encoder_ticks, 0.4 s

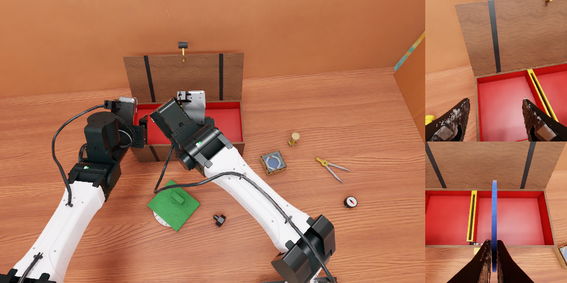R joints 39 108 108 -54 27 33, 423 -15 267, 69 -5 -72, -6 -100 0, 4. L joints -12 91 67 -5 0 3, 473 149 241, 86 -19 -48, -24 -97 -4, 60. Camera 62 -36 909, 43 -3 -90, -9 -100 -1
2488,3280,3274,1429,2360,2422,4,1907,3080,2812,1987,2050,2084,60

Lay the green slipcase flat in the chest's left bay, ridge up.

2507,3376,3391,1404,2372,2440,0,1949,2991,2659,1998,2169,2174,61
